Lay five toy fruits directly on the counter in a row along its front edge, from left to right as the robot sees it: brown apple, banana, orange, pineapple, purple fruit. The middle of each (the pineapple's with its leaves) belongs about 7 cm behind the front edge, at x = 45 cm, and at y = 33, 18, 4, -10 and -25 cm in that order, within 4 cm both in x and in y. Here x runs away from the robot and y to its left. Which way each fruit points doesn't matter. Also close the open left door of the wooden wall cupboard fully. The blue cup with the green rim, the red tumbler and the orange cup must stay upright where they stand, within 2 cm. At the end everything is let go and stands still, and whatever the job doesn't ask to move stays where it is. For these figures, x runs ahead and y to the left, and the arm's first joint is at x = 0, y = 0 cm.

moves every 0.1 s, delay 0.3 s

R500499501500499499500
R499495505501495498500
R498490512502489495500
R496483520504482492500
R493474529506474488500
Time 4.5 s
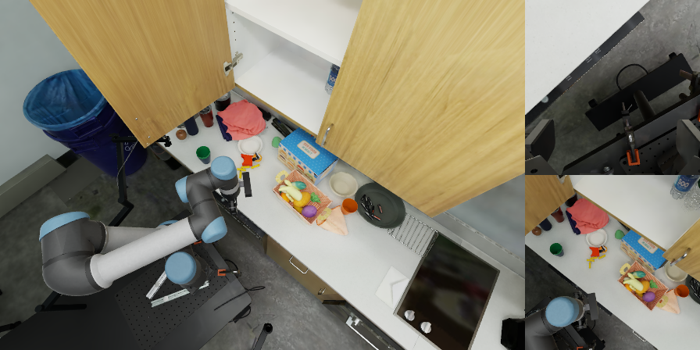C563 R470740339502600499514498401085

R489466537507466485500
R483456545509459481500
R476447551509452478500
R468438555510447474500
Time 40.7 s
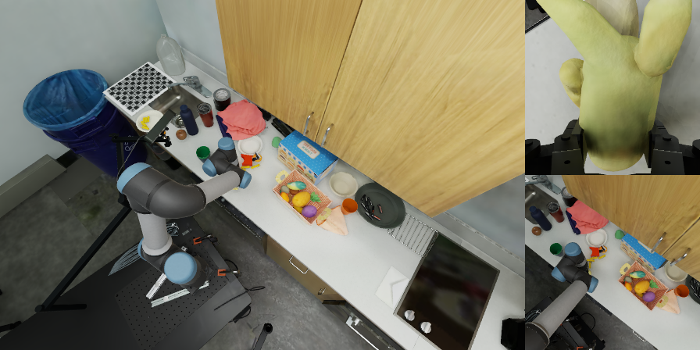C563 R464810395509597478462523590035

R499500500499500500508
R499494501
R498488502
R498482504
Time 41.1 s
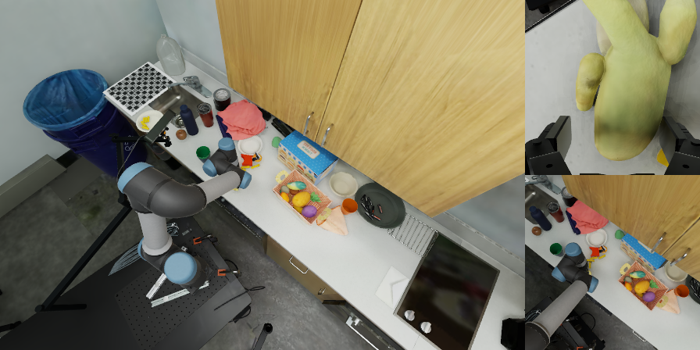C563 R464811395509597478462524590062

R498479505
R499477504500500500522
R499476504500500500522
R499475503500500500522
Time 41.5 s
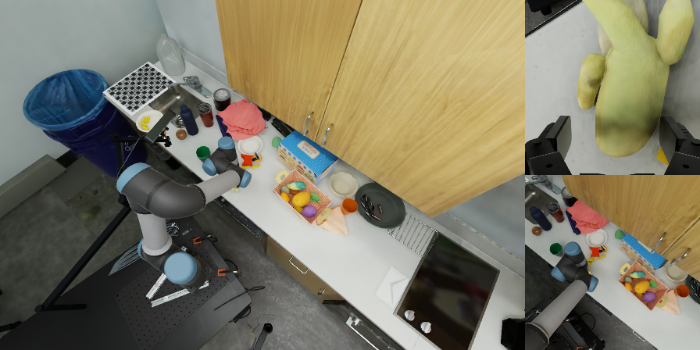C563 R463809395509597477462524589062

R499476503500500500522
R499481503500500500510
R500487502
R500492502
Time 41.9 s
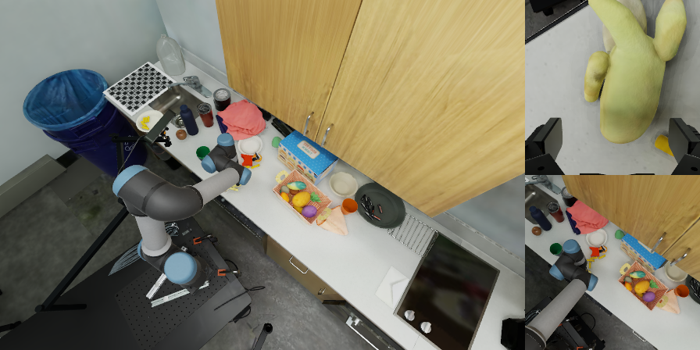C563 R463803395508597477463524589079

R500495502
R500497502
R500498502
R500499501
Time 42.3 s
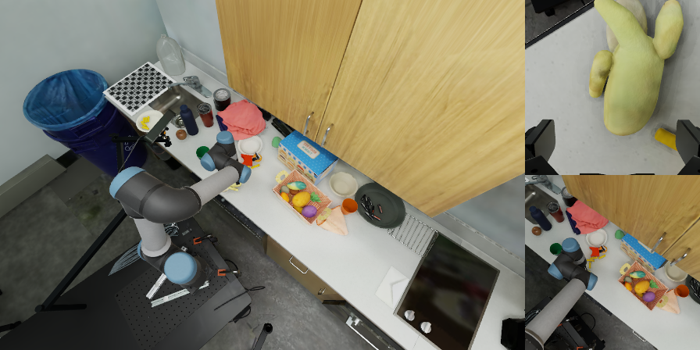C563 R463800396508597477463524589084

hold
hold
hold
R505498501
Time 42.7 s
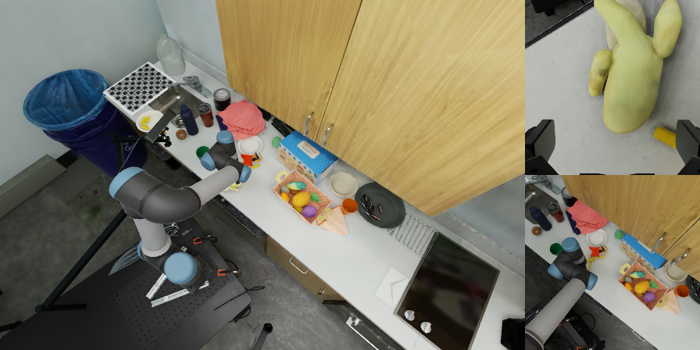C563 R463799396508597477463524589084

R520494501502498500500
R544486502503495499500
R572478500505492498500
R600469495506490497500
R624460487506487495500
R603467487505490496500
R614462478504489495500
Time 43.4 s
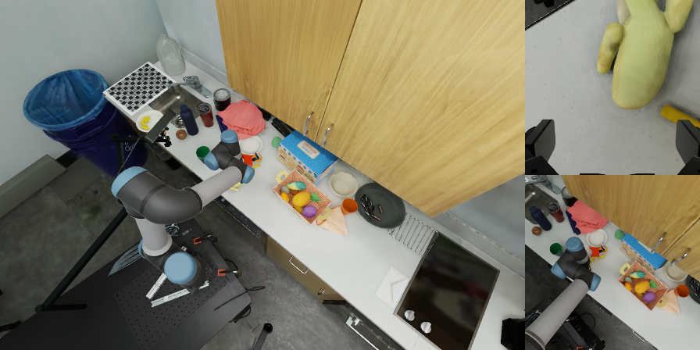C563 R471796396510597480459523589084

R620458468504488493500
R597465471503491494500
R605461462502490493500
R605459454500490492500
